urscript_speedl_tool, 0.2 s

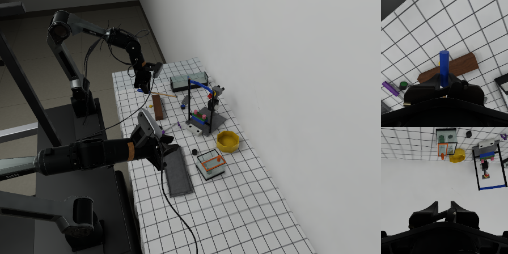R -50 546 464, 75 43 51, -52 -9 85, 23. L -192 725 929, 15 99 -5, 25 1 97, 12. Camera 836, 0 72 69, 100 0 0

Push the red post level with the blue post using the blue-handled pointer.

speedl(in_tool([0.000, 0.000, 0.000, 0.00, 0.00, 0.00]), a=5) # right
rq_move(194) # right
speedl(in_tool([-0.198, -0.164, -0.024, 0.19, 0.04, 1.04]), a=5) # left
rq_move(255) # left
